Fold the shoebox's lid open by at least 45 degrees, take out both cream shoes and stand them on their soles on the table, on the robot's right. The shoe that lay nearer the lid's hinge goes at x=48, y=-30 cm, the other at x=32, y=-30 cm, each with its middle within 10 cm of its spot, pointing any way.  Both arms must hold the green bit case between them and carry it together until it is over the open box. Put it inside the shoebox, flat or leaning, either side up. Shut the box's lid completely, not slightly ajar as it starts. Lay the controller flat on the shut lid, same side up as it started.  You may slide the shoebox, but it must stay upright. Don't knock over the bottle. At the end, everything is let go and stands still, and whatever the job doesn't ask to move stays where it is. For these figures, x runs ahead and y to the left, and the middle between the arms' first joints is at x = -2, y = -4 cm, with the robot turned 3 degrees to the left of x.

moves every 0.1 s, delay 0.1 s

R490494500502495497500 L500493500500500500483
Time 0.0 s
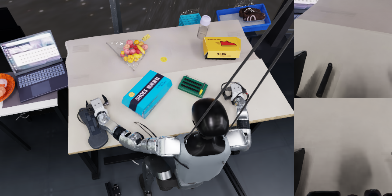C557 R623764441500534594595471511083e619754356 L431760423456511589590500544083e487742353

R480489499505490494500 L500485500500500500483
R461479498509480489500 L505476497498503505491
R449471497512474486500 L509465495498506510500
R442468496513471484500 L518462490496513521500
R439470494513471483500 L526465486494518528500
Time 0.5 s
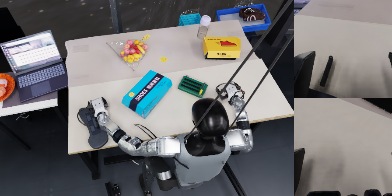C557 R611757441481525595586458529083e620753355 L433758419459517590591508540067e486744346

R439476491514472482500 L532471483492522532500
R439478488515472482500 L534470484492523534500
R439485483516474481500 L534471485493523535500
R438489480517475480500 L534473486494523535500
R437496475517476480493 L533475488497524535500
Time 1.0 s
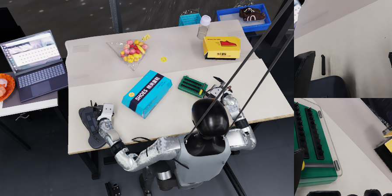C557 R586748436448516584555431547083e622751357 L445754409480522596586551506067e484743329

R438500472518478479493 L533477488498524535500
R438505469519479479493 L533480489499525536500
R439506468520479479500 L534482490500525536500
R438507467520479479494 L534485491501526535500
R438508467520479479495 L533487490501526535500
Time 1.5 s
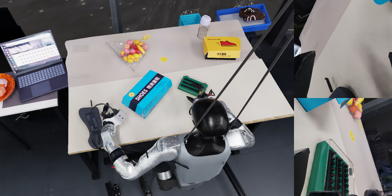C557 R559749424427515566514408536074e620750361 L459751403503526597548584476067e484738319

R444508469518481480495 L533488489501526535500
R450509472515484482500 L532491488500525535500
R465507480511489487500 L530491489500523532500
R477505488508493491500 L527491490500521529500
R490503496504497495500 L520491493501516522500
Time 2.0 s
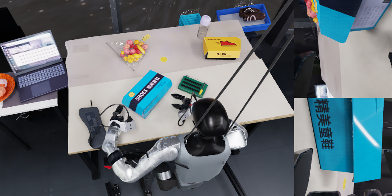C557 R538751413416522549482402513068e613751368 L472750398522536591494593465067e483734316

R496500500 L514492495501512515500
R499500501 L507492498502507508500
R499498502 L504493499502504504500
R499498502 L502493500502502502500
R499498502 L501492500502502502500
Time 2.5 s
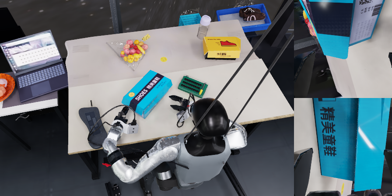C557 R536752412415524548479403511068e612751369 L477749397528540587475591466067e483733315

R499498502 L501492500
R500497502 L500493500
R500497502 L500493500
R500498502 L501493500
R500498502 L501492500
R500498502 L501492500
R500498502 L500493500
R500498502 L500493500
R500498502 L500493500
R500498502 L500493500
R500498502 L501493500
L501493500
L501493500
L500493500
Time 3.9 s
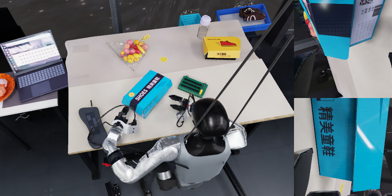C557 R536752412416524548479403510068e612751369 L477749396528540587475591466067e483733315

L500493500
L501494500
L500495500
L500495500
L500495500
L500495500
L500495500
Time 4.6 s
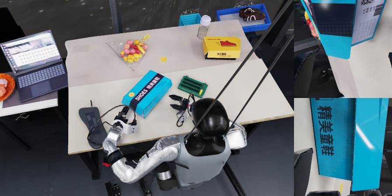C557 R536752412416523548479403510068e612751369 L477749396528540587474591467067e483733315

L501496500
L501497501
L501498501
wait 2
R494497502 L503499512
R487494505 L505500523
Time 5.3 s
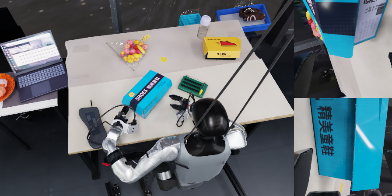C557 R536752412416523548479403510068e611751370 L477748397528539588473591468067e483733316

R479492509 L506505529
R474493511 L505511528
R477498513 L504514523
R481502512 L504514520
R486505510 L503513516
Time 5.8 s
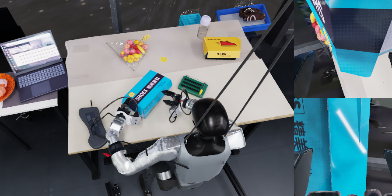C557 R526747416415523548480403510068e602750376 L480748409529538588474592470067e481734324

R487503509 L503512515
R493502506501500499463 L501508509499499501460
R497501502501500499463 L500505504499499501460
R499500499501500500476 L500502501500500501474
R499497500501500501491 L500504500499500501483
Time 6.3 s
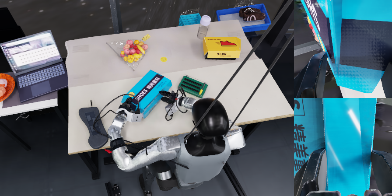C557 R522749419416525549478403512040e599748378 L481751413528538588475592469044e481736328

R498497499501499501491 L500504500499500501483
R499497499501499501491 L500504500499500501483
R500497497 L504504493498500500490
R501497495 L507504486497500499490
R503496491 L511503478496499497490
R505497490 L516503473495500496490
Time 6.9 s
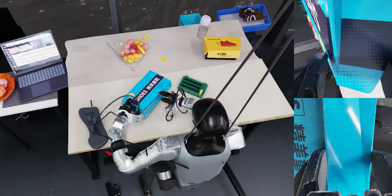C557 R522749418416525547478403511040e599749377 L481751411527537589477592469044e481736325

R506498489501498501490 L521501469496501496490
R506499489501495501490 L524502467495502496490
R506499488500490501490 L527502466495503496490
R505500487499486501490 L528502466495504495490
R504500487499485500490 L528503468496504496490
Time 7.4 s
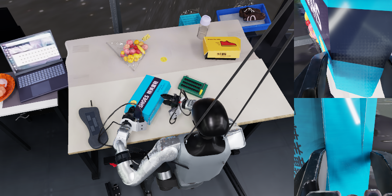C557 R525748413412523541478403507040e603749376 L486750398526537589487593465043e487737312

R503501488499485500490 L528504470496504496490
R502501489499488500490 L526504475496505497490
R501501490498489500490 L525504479496506498490
R500501494498494500540 L520505486496506500521
R500501496499496500540 L517505491497506500521
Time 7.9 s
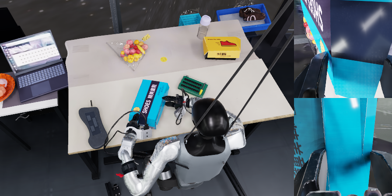C557 R527748410406523524477403503045e608745378 L493750388528538588493592462045e494737303

R499499498499499501534 L506503497499502500515
R500499499499499501514 L501503498
L502503498
L501503498
L501503498
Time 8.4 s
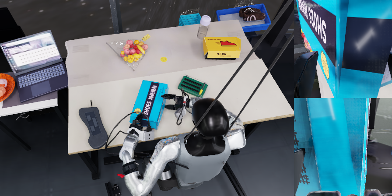C557 R526748409405524522477403503083e608745378 L496751387531539587491592462062e494737302

L501503498
R500495500 L493503498
R499491501 L485503498
R499488501 L471501499
R499486502 L462499500500499498500
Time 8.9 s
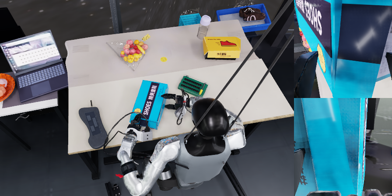C557 R526747409405523521477403504083e608744379 L493751387531540586491591460062e493736303

R498481501 L456492506502495494500
R498476501 L454486511503491491500
R497465500500501502500 L452476520505485486500
R496457499501501503500 L451470527507481483500
R492450498502501509500 L450467530507478480500
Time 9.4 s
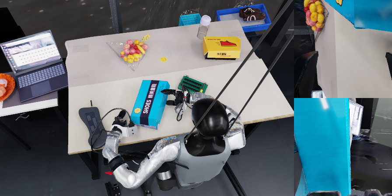C557 R525737410405523522477403503083e606741382 L474746392525534591505593464062e485731310

R489447497503502513500 L448467531507477479500
R482452498502503512500 L448466532506476478496
R476455499502503510500 L448467532506476478500
R467464501501502505500 L448468531506476478500
R462473504501503501500 L447469530506477479500
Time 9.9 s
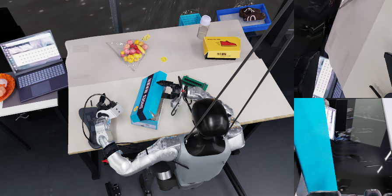C557 R516715407403506522493400500083e596736387 L452729407501519598542589483059e479727323

R456486505500503499500 L451474527505478481500
R454494503499503499500 L455478523503480482500
R455503504499504498500 L467489515501485487500
R457508503500505497500 L476496509499490491500
R462515503500506496500 L488503503498495496500
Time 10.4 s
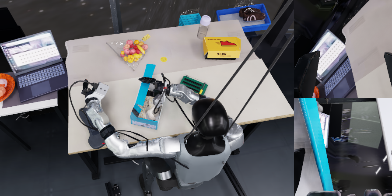C557 R496708405403506522494400501083e578728388 L435717418479512597565576505059e476721338

R466519502500506495500 L494500501
R470522501500507494500 L498500500
R471523500500507493500 L499497500
R477520501500506494500 L500495500
R482517503500505495500 L500495500
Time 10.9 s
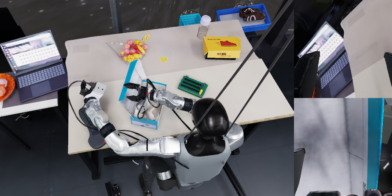C557 R480716402405514527487401503083e566724384 L433719419476515596568573506059e476721341

R518515503497503485500 L500494500
R549515500494500474500 L500494501
R565511492491497467500 L500494501
R561511483489494465500 L500494501
R553511488488495464500 L501495500
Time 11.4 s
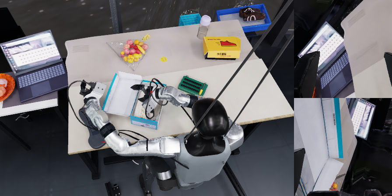C557 R494722403415546527455411511083e571721387 L433719419476515596568573506059e476721341

R546512490488494464500 L501495500
R536512493489495467500 L501495500
R532511498490497469500 L500495500
R522508501493498478500e499473497 L500496500
R516506502495499485500e501477497 L500496500
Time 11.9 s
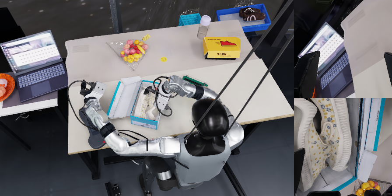C557 R511724399447584512417446516083e574709389 L433719419476515596568573506059e476721341

R509507501497500491500 L500496500
R504505501498501496500 L499496500
R502502503 L499496500
R502500503 L500496500
R502500504 L500497500
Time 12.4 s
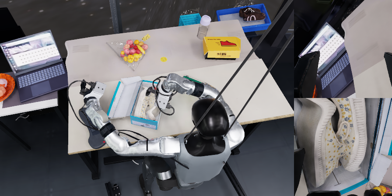C557 R513726399456589508412455516083e574704388 L433719419476514596568573506059e476721341

R502500504 L500497500
R502500504 L500497500
R502500504 L500497500
R502499504 L500497500
R501500503 L500497500
R501500502 L500498500
L500497500
L500497500
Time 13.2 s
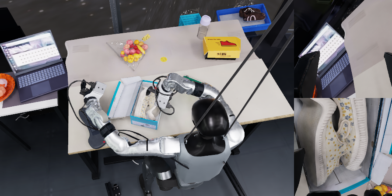C557 R513726400456590509412456517083e574704389 L433718419476514596567574506059e476721341

L500497500
L500497500
L500497500
L500498500
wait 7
R499510499499503496489
R499520498499505492489
R499527498499507490482
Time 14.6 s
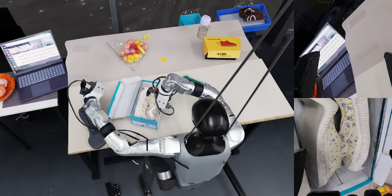C557 R513727399459591508411458519076e573704388 L433718419476514596567574506059e476720341

R500528499499508489488
R500529499499508489484e488496493
R500529500499508490490e488495492
R500528500498506493491
R499527500498505495500
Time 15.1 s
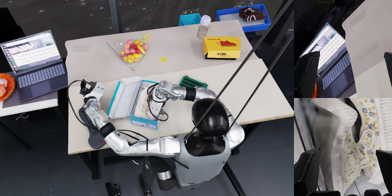C557 R512739398474596512408472528052e567705385 L433718419476514596567574506059e476720341

R498523501499503498500
R497522501
R498520502
R499519502e499503499
R500517502e499501500
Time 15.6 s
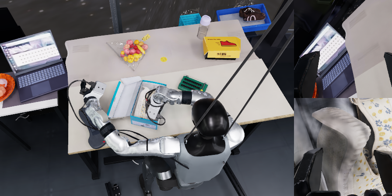C557 R511748398477597511409475532049e565708385 L433718419476514596567574506059e476720341

R502519500
R502518500
R503516500
R504514500498501497465
R505513499498501497465
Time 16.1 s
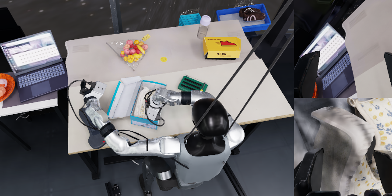C557 R510750398475596512409473530043e565708384 L433718419476514596567574506059e476720341

R503511500498501499475
R503510500498501499477
R503510500498501499477
R503510500498501499477
R503505500
R504500500
R505495500
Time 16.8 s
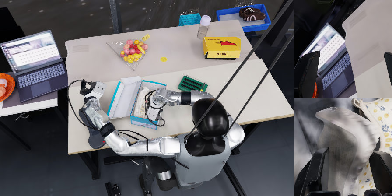C557 R510751398476596511408474530037e565708385 L433718419476514596567574506059e476720341

R504489500
R504479500500501501490
R501472500501501503490e506479500
R502467499502501505490e509475500
R502466497502501505490
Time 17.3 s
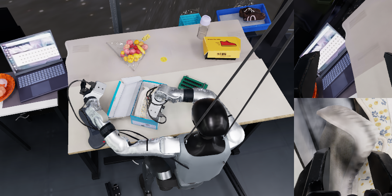C557 R512743399476596513409473531035e568703385 L433718419476514596567574506059e476720341

R505468497502502508490
R506466498503503510490
R509465499505506513490
R509464499507507515490
R511465499508508517490
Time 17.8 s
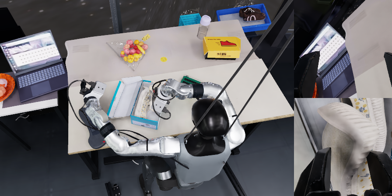C557 R516729399465591521415460535033e575694386 L433718419476514596567574506059e476720341

R511465499508508518490
R506476498505505512490
R500487498503502506490
R497494499501500503490
R497495500
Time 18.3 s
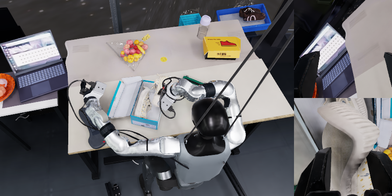C557 R521720398454583530426445538033e583691387 L433718419476514596567574506059e476720341

R497496500
R498496501
R498496501
R498496501
R498496501
R498496502
R498496502
R498496502
R498496502
R498496502
R498497502
R499498502
hold
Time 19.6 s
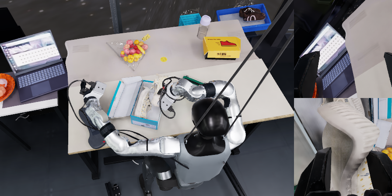C557 R520719398452582531427443538033e584691387 L433718419476514596567574506059e476720341

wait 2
R510501508503501504490
R520503516506502508490
R536507526511503514490
R544510530515503518490
R550510532518503520490
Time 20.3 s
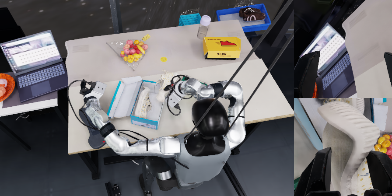C557 R531721407445574539437432538033e596696388 L433718419476514596567574506059e476720341

R547507529520501521490
R546505524520501520490
R545503521519502519490
R545502513517504516490
R546502510516506514490
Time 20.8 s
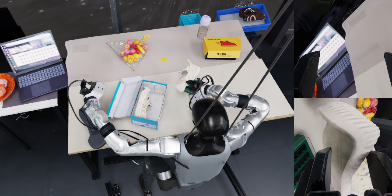C557 R558730422435544562465410527033e626710377 L433718419476514596567574506059e476720341

R548504503514510512490
R550506499512512510490
R553508492510516507490
R554510488508518506490
R557516483505520506490
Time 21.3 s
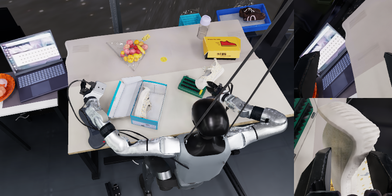C557 R585734424448522582481403514033e637707358 L433718419476514596567574506059e476720341

R560518482503522505490
R561520481502523504490
R561522481502524504490
R551526483501520503490
R543529485500516502490
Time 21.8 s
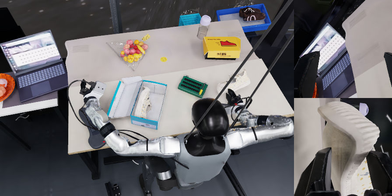C557 R610741417477513597491401511033e637701350 L433718419476514596567574506059e476720341

R526532488499510501490
R514534489498505501490
R506529492497502500490
R504523493
R502518494
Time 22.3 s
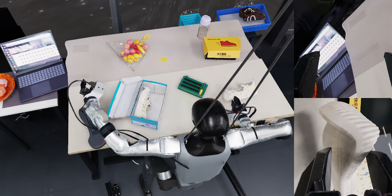C557 R619753414488512599494401511033e639707352 L433718419476514596567574506059e476720341

R501517494
R501512495498501500523
R500508495498500500523e502506496
R500507494497500500517e501504495
R499504497
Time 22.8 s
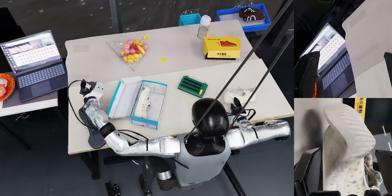C557 R620757413489513599493401513053e639711353 L433718419476514596567574506059e476720341

R497499501
R498504497
R498506495
R499506489
R500506482
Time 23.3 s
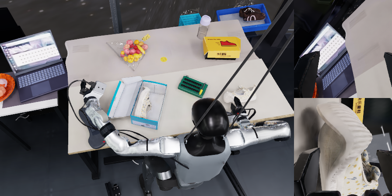C557 R619756413489511599493401511055e639711352 L433718419476514596567574506059e476720341

R499505472
R498504466497498501500
R485492471499490502500
R473480479500483503500
R456471492499476503500
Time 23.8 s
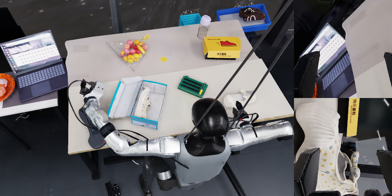C557 R618752405483509598490401507055e639706350 L433718419476514596567574506059e476720341

R445469500498473503500
R434477510495473501500
R430487516492474499500
R428495521490476497500
R430498523490478494500
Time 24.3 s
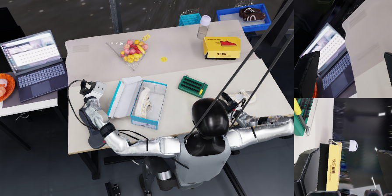C557 R594739411446509584489401503055e636700351 L433718419476514596567574506059e476720341

R432499521489480491500
R434498517490481489500
R436499509488482485500
R437501502487484483500
R438503493485486480505
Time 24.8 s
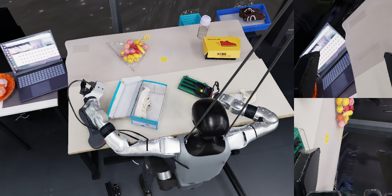C557 R562733421424525560475404509055e632718369 L433718419476514596567574506059e476720341

R439505486484488477505
R441504477483490474506e437488547
R442504471482491472500e428479538
R443502467483492471506
R444500468483493470505
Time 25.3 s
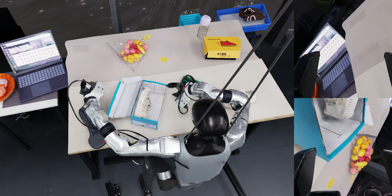C557 R531728412428560535441421516063e605714389 L433718419476514596567574506059e476720341

R450502470484494471506
R456502474485496474500
R472502484489498481500
R483501490492499487500
R495502497495500493500
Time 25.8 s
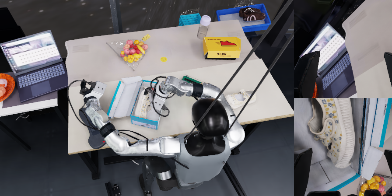C557 R508726401453586517416450520069e573700387 L433718419476514596567574506059e476720341

R498502496497499497500
R501502497
R500502495
R500502495
R500502495
R500502495
R501503495
R500502495
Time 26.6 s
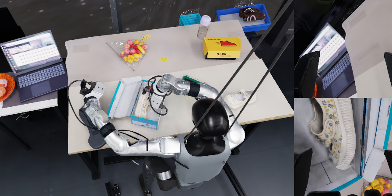C557 R507725401455588515415453522069e570699385 L433718419476514596567574506059e476720341

R500502496
R500503497
R501502497
R501502497
R500503497
R500502497
R501502497
R501502497
R501502497
R500502497
R500502497
R501503497
R501502497
R500502496
R500502497
R500502496
R497516496500498498500
R495530496500497498500
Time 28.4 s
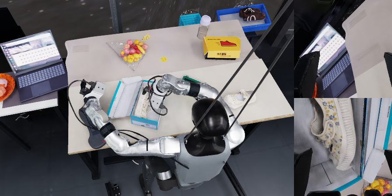C557 R507726401455588515414453522069e570700385 L433718419476514596567574506059e476720341

R493539496501496498500
R493540498502497499500
R492540497503496499500
R492540498503496498500
R491532499502497498500
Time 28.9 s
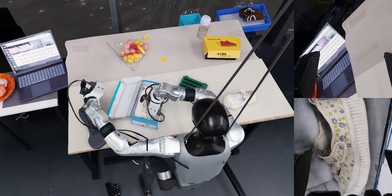C557 R504742400455588513413453519069e568708386 L433718419476514596567574506059e476720341

R492526501
R491518503
R490514503
R491512503
R493510504
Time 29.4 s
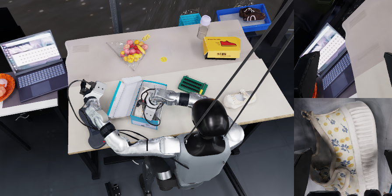C557 R499751400455589512413454518069e563712383 L433718419476514596567574506059e476720341

R496511503
R499512501
R500513500
R501514498
R501511498
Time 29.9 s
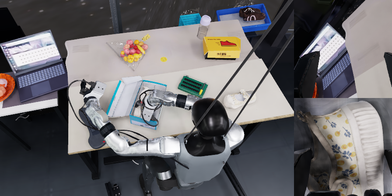C557 R497755401455588513413453518069e560714381 L433718419476514596567574506059e476720341

R502508498
R502506497
R502506497
R501505497501499498491
R500504497501499498491
